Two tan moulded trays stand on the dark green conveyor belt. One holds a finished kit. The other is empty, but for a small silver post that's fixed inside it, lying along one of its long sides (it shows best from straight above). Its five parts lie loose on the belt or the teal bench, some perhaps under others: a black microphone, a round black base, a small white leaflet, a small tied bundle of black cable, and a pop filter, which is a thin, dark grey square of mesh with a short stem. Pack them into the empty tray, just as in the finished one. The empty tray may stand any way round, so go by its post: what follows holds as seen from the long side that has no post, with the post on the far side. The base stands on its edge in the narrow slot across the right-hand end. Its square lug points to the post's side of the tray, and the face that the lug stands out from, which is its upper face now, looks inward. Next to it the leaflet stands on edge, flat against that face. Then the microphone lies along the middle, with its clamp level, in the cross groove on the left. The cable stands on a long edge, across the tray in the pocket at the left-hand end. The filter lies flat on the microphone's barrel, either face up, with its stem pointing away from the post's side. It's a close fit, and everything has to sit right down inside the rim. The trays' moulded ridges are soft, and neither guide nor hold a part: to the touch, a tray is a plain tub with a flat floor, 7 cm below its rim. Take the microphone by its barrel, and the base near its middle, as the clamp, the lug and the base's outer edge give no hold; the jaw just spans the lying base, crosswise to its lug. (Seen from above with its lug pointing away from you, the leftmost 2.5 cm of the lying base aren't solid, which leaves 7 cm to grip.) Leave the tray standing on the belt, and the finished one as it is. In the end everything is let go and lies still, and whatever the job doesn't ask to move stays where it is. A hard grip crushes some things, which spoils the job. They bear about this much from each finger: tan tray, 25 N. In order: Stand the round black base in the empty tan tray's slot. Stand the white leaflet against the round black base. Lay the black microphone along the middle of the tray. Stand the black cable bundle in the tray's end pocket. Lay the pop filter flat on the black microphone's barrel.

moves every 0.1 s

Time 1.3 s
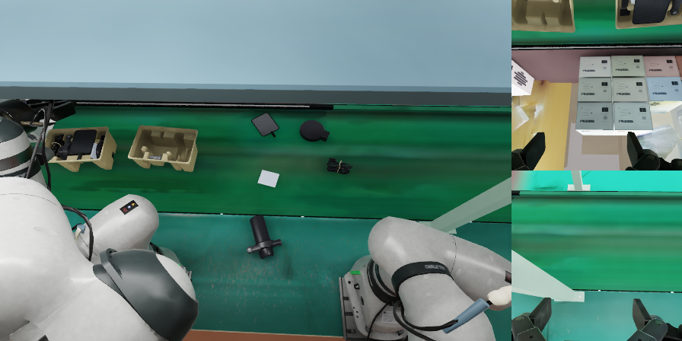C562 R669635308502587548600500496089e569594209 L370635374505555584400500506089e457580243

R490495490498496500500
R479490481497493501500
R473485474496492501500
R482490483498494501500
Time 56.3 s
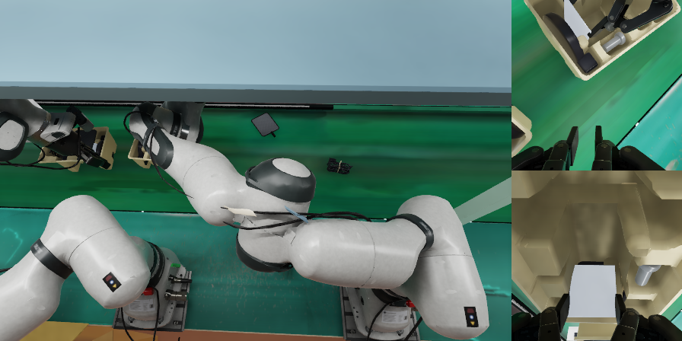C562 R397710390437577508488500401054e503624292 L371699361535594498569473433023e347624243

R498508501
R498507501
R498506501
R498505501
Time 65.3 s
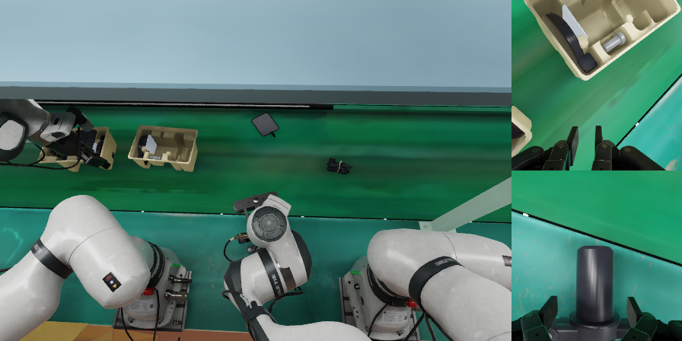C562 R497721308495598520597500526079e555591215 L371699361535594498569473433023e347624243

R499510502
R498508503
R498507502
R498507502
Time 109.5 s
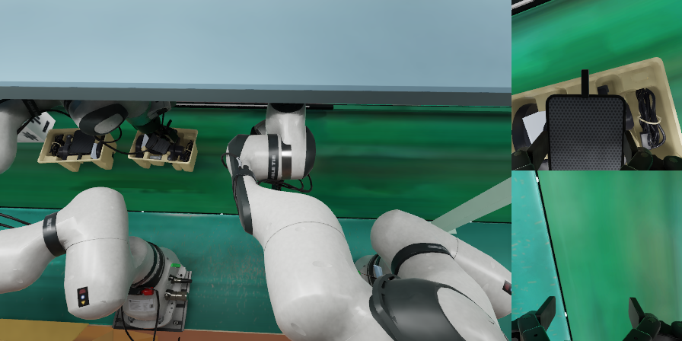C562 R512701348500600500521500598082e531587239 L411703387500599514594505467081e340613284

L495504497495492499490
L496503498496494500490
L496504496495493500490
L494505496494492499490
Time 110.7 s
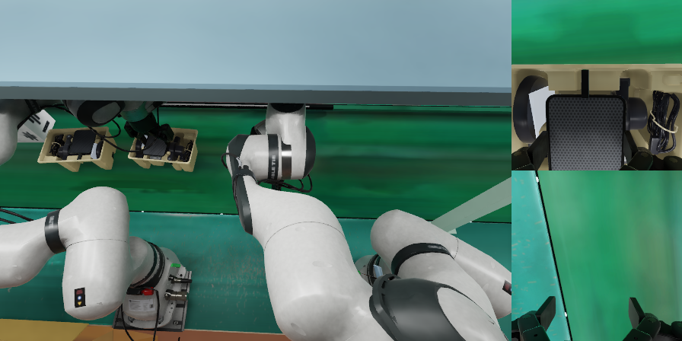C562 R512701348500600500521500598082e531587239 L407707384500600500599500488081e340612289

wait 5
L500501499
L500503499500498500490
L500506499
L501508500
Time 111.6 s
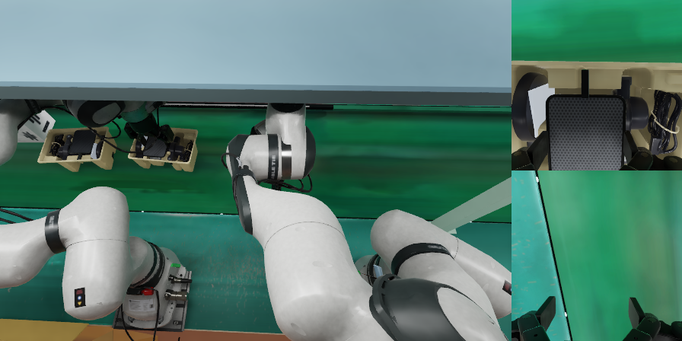C562 R512701348500600500521500598082e531587239 L407708384500600499600499490081e340612289

L501508501
L501508501
L500508501
L500507501
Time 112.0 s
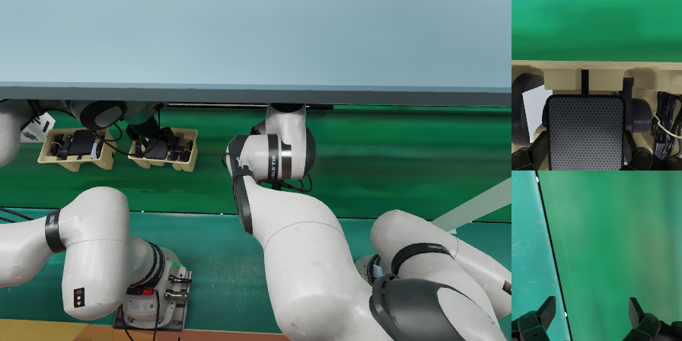C562 R512701348500600500521500598082e531587239 L407711384500600499600499490081e340612289

L501506501
L501506501
L501505501
L501503501
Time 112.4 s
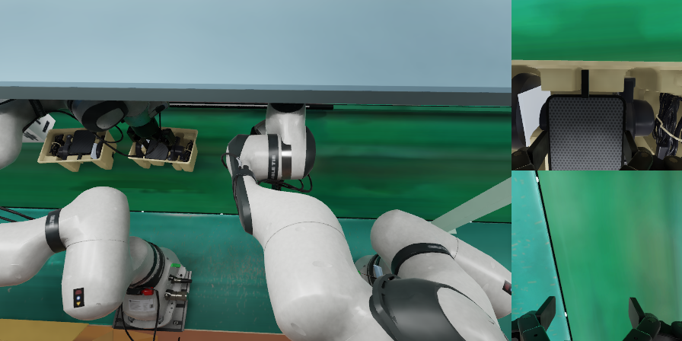C562 R512701348500600500521500598082e531587239 L407712384500600499600500490081e340613290

hold
hold
hold
hold
hold
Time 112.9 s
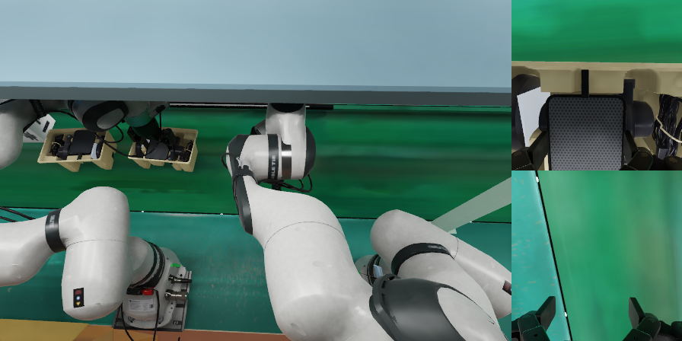C562 R512701348500600500521500598082e531587239 L407713384500600499600500490081e340613290

hold
L500500500500500500514
L500500500500500500508
L500492500500500500508
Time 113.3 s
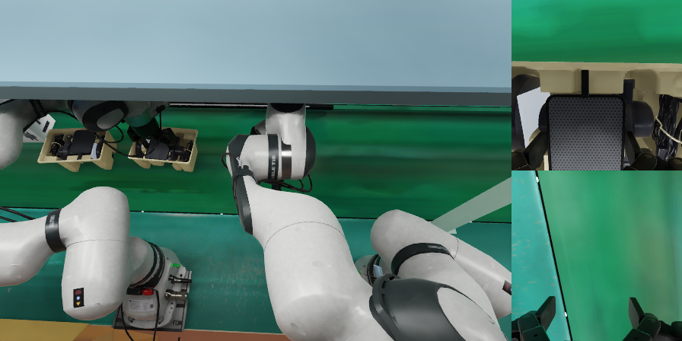C562 R512701348500600500521500598082e531587239 L407712384500600500600500490087e340613290

L500485500
L499470499
L498461498
L498465492
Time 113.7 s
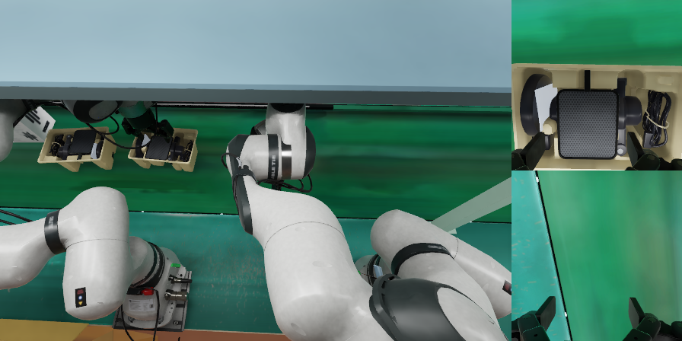C562 R512701348500600500521500598082e531587239 L407701384500600500600500491089e341610286

L498474486
L499481482
L498478482
L499486489
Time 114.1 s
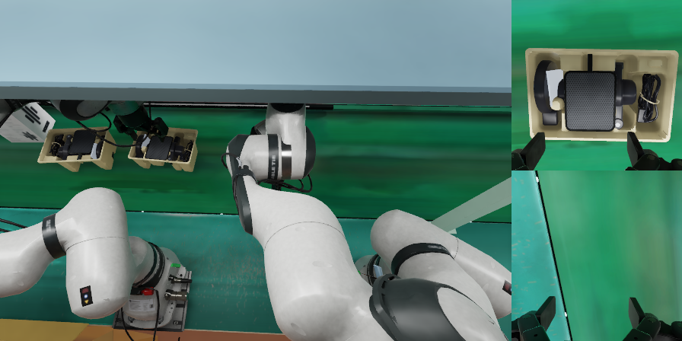C562 R512701348500600500521500598082e531587239 L406692379500600500600500491089e341608280

L500495495
L502501499
hold
hold
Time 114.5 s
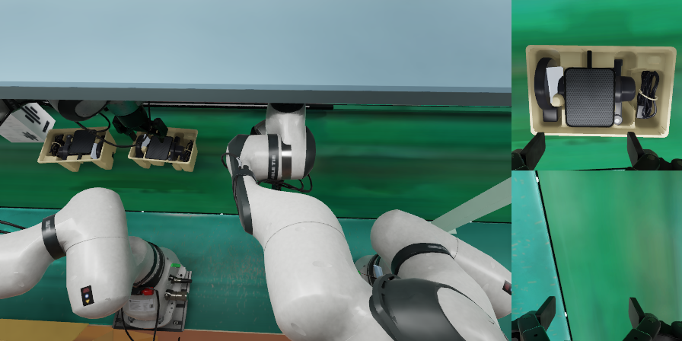C562 R512701348500600500521500598082e531587239 L407692378500600500600500490089e341608279

hold
hold
hold
hold
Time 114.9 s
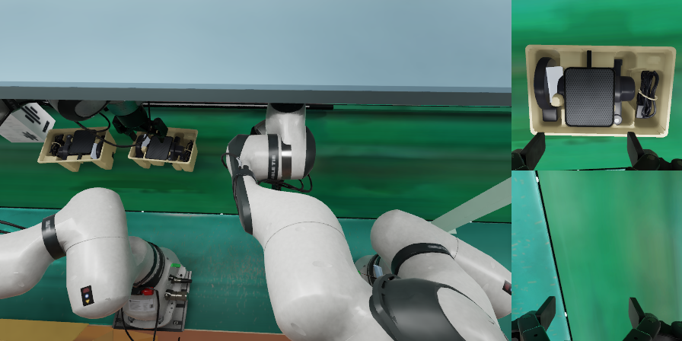C562 R512701348500600500521500598082e531587239 L407692378500600500600500490089e341608279

hold
hold
hold
hold
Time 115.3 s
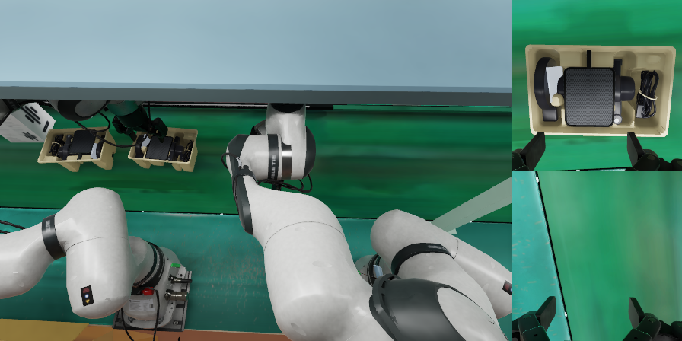C562 R512701348500600500521500598082e531587239 L407692378500600499600500490089e341608279

hold
hold
hold
hold
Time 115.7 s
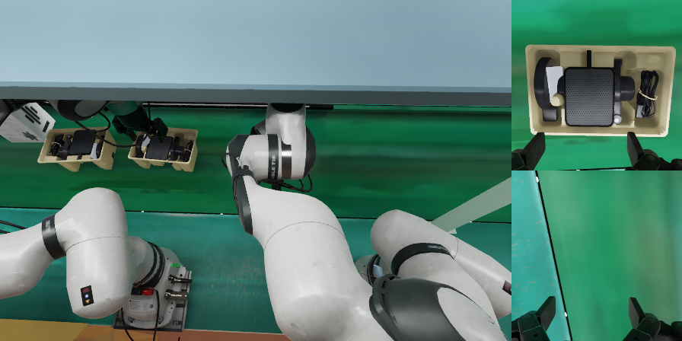C562 R512701348500600500521500598082e531587239 L407692378500600499600500490089e341608279

done
